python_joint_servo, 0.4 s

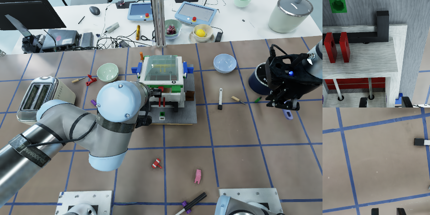R joints 71 -107 104 -89 -89 -101, 399 -368 333, 0 0 -100, 99 -15 0, 20. L joints -116 -87 -113 -38 103 162, 481 57 295, 56 -3 -83, 5 100 0, 35. Camera 182 -28 795, 41 4 -91, -2 -100 -6
right.servo_j([1.231, -1.863, 1.811, -1.545, -1.559, -1.754])
right.gripper.move(0.020)
left.servo_j([-2.027, -1.524, -1.979, -0.656, 1.795, 2.828])
left.gripper.move(0.035)

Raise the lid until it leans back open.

left.servo_j([-1.981, -1.570, -1.686, -0.913, 1.762, 2.861])
left.gripper.move(0.000)
